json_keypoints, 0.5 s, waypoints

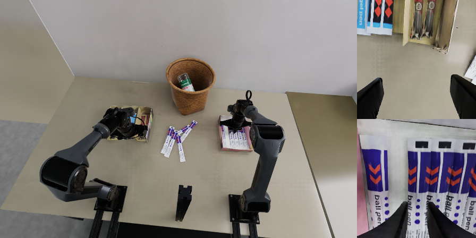R 395 -275 38, -3 -1 -100, 6 -100 1, 19. L 256 234 146, 22 -5 -97, 22 -97 10, 69. Camera -153 4 926, 56 2 -83, 8 -100 3
{"right": {"points": [398.0, -273.7, 158.0, 393.4, -255.6, 37.9, 395.8, -294.3, 38.2]}, "left": {"points": [229.9, 240.2, 262.4, 266.2, 190.5, 150.2, 246.4, 276.9, 140.9]}}

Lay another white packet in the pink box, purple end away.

{"right": {"points": [358.0, -166.8, 208.0, 354.2, -148.9, 87.9, 356.7, -186.8, 88.2]}, "left": {"points": [229.9, 240.1, 261.8, 266.8, 189.8, 149.8, 246.4, 277.0, 140.1]}}
